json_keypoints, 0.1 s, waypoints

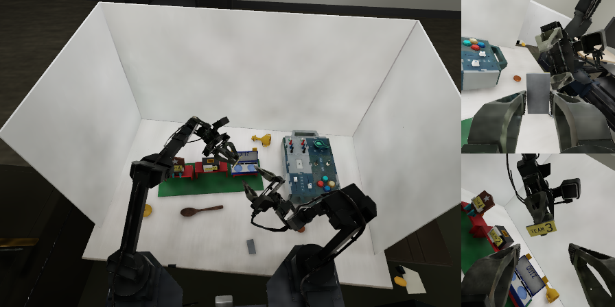R 300 -112 245, 81 58 5, 39 -60 70, 65. L 370 -59 247, -66 -71 -26, -74 54 40, 27. Camera -167 -8 1059, 57 -4 -82, -6 -100 1
{"right": {"points": [202.4, -181.1, 239.5, 283.6, -86.1, 215.4, 316.6, -137.3, 274.6]}, "left": {"points": [448.5, 26.3, 277.9, 352.3, -46.0, 256.0, 387.4, -71.5, 237.1]}}

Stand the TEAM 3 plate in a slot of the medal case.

{"right": {"points": [208.2, -172.0, 237.8, 293.1, -81.4, 209.3, 323.7, -130.9, 272.7]}, "left": {"points": [453.1, 18.5, 270.8, 364.4, -59.6, 247.5, 378.7, -70.1, 237.6]}}
